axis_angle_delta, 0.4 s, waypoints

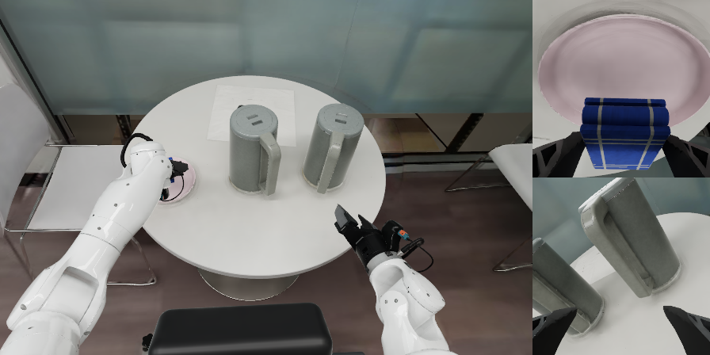R 420 -271 194, 95 13 -30, -6 -83 -55, 66. L 648 216 81, 59 9 -80, -18 98 -2, 51. Camera 7 4 870, 62 -9 -78, -6 -100 7

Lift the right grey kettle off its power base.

right position: 3.5 0.7 2.2; rotation: -0.96 0.05 0.29 45.9; gripper: 6.5
left position: -3.5 -7.8 5.1; rotation: -0.91 0.13 0.39 24.6; gripper: 1.1
